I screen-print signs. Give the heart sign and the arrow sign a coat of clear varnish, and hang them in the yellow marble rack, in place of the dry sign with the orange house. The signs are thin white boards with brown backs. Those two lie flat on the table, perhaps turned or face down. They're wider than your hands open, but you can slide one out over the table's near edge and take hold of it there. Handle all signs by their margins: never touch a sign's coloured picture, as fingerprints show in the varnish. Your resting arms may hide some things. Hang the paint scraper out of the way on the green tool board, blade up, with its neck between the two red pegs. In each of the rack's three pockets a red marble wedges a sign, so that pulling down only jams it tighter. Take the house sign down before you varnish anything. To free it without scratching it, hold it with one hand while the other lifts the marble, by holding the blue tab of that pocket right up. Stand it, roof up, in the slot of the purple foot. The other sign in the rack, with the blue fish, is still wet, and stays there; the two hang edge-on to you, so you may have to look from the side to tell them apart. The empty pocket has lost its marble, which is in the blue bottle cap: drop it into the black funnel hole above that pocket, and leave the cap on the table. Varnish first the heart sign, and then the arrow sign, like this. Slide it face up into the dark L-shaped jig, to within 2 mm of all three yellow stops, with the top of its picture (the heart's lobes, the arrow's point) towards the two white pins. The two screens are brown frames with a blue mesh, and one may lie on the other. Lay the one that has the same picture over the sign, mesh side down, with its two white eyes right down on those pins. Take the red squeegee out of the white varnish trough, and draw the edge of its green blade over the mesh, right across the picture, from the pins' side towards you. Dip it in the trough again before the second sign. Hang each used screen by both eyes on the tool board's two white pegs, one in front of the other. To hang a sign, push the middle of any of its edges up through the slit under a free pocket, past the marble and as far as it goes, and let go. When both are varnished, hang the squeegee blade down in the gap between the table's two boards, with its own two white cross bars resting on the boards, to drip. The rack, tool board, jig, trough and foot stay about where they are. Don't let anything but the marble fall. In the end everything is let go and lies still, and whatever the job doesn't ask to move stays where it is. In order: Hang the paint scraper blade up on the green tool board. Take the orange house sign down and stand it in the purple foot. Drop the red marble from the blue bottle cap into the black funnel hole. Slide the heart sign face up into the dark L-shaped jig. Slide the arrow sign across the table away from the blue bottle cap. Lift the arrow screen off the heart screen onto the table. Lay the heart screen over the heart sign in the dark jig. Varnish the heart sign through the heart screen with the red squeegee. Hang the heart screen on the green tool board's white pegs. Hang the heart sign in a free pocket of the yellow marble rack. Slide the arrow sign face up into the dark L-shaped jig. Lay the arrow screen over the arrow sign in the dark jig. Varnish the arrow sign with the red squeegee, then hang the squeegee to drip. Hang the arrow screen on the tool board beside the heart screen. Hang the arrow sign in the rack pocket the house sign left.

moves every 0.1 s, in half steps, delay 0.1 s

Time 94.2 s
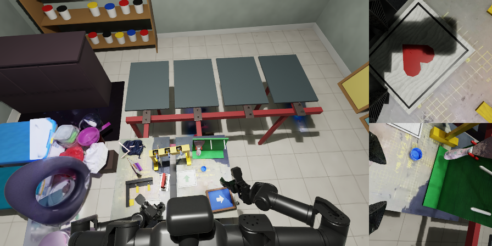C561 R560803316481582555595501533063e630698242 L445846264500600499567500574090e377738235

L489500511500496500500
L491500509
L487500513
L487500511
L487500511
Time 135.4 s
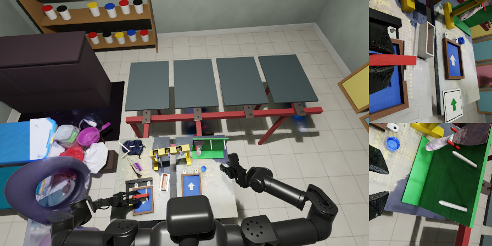C561 R559803336481582554594500533031e628705254 L420822288579556523514519403018e369718238

L501506468
L501508470
L503508470
L503508468
L503510464
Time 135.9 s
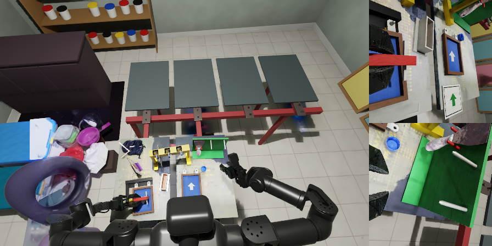C561 R559803336481582554594500533031e628705254 L421822283579556523514519403018e368716236

L503508464
L501506464
L501506466
L501506470
L503508468
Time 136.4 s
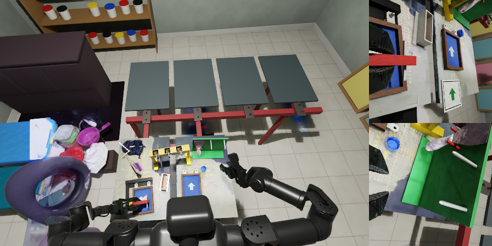C561 R559803336481582554594500533031e628705254 L422822277579556523514519403018e368714235

L503506468
L503506466498500502490
L501506468
L501506470
L500506472
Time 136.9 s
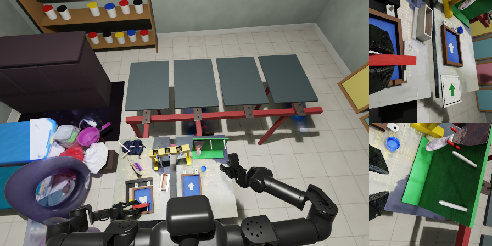C561 R559803336481582554594500533031e628705254 L422822273579557523515520403018e368713233

L502506472
L502506472
L500506474
L500506476
L500506474
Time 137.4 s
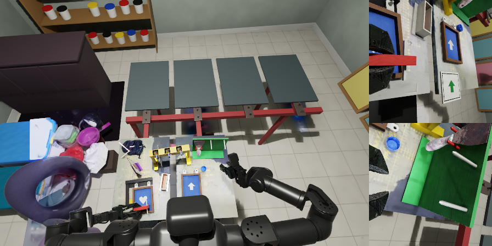C561 R559803336481582554594500533031e628705254 L423822270579556524515520403018e368712233

L500506478
L499504484
L499504488
L499506490
L500500500500500500490
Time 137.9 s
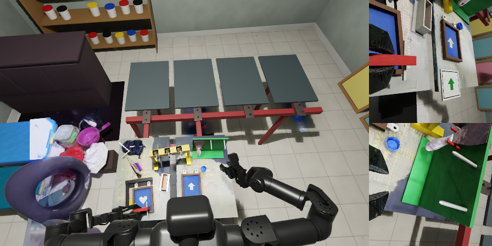C561 R559803336481582554594500533031e628705254 L423822268579557523515519403018e367711232

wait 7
L500478500
L500454500
L512442525500484498490
L528444547498468496490
L551452561497452494490
L560460569495442494490
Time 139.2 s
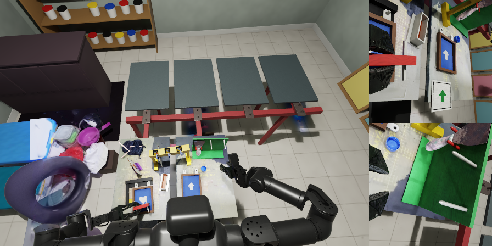C561 R559803336481582554594500533031e628705254 L426813274574557535530517406018e367702227

L571464568491440491490
L568468570491438489490
L570476570493440489490
L572484570495440490490
L576490575495440490490
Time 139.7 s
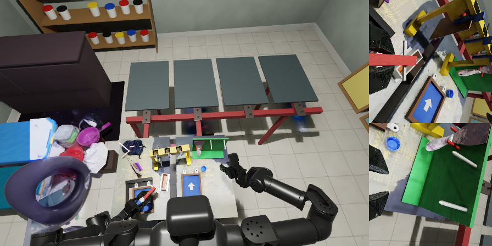C561 R559803336481582554594500533031e628705254 L439807293547558567578509438018e367701227

L576496575495440490490
L572496574497444490490
L570496572499450490490
L550512552501466492490
L535524535501480494490
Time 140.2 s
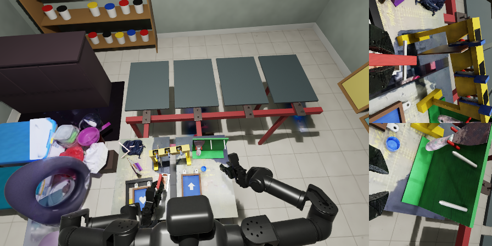C561 R559803336481582554594500533031e628705254 L454808310512559580599502484018e372726241

L507542517498490500490
L505544508
L498546502
L500544500
L500532500
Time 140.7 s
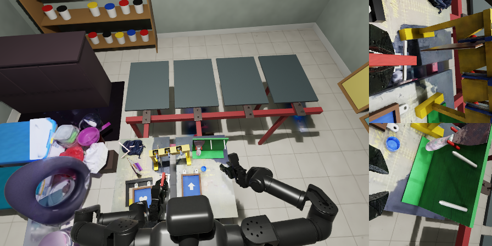C561 R559803336481582554594500533031e628705254 L456818314507559580600501491018e378737246

L500522500
L502510500
L500504500
hold
hold
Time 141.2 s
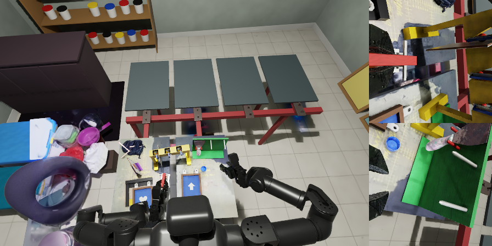C561 R559803336481582554594500533031e628704253 L456821314507559580600501491018e379739246

R517500485 L500502500500498500523
R534500473 L500502500500498500523
R562502453 L500502500500500500519
R579502440 L498500500500500500508
R586504437 L498478500
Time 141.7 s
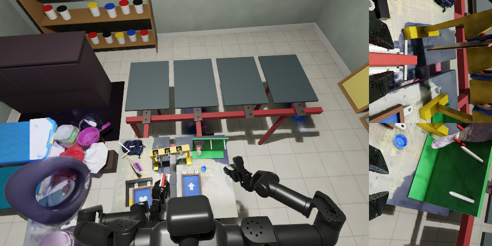C561 R567802330480581555594501534031e629701245 L457822313507559580600501491039e379738246

R579504440 L498454502
R558502455 L488446501500512500500
R543502466 L476448500500526502500
R524500480 L447472491497542508500
R517502485 L437488487495556510500
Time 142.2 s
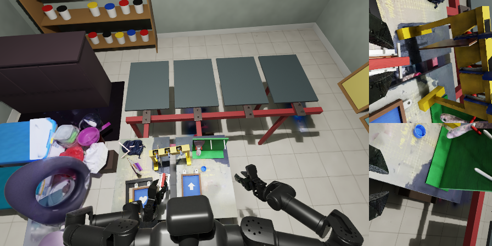C561 R581802319481582555594500533031e630693230 L454813312519561577597501476040e373727242

R507500493 L419508487493558513500
R502502496 L418518491493558513500
L424522498495558514500
L430524500495558514500
L434524502495560514500
